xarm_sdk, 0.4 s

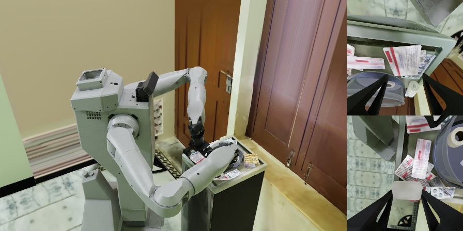R 490 -184 63, -23 25 -94, 75 66 -1, 61. L 411 1 41, 19 16 -97, -65 76 0, 78. Base. Head -6 47. Camera 311 -1475 1309, -3 82 -56, 100 4 0
right.set_servo_cartesian([489.6, -184.4, 63.1, -179.6, -20.1, 131.1])
right.set_gripper_position(579)
left.set_servo_cartesian([410.7, 0.9, 41.1, -179.9, 14.2, -139.6])
left.set_gripper_position(741)
base.move(0.0, 0.0, 0.0)
head.move(-5.7, 47.4)

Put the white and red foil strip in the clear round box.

right.set_servo_cartesian([489.6, -184.0, 62.7, -179.7, -20.2, 131.1])
right.set_gripper_position(535)
left.set_servo_cartesian([410.3, -0.3, 37.1, -179.8, 14.2, -139.5])
left.set_gripper_position(745)
base.move(-0.1, 0.2, 0.0)
head.move(-5.7, 47.5)
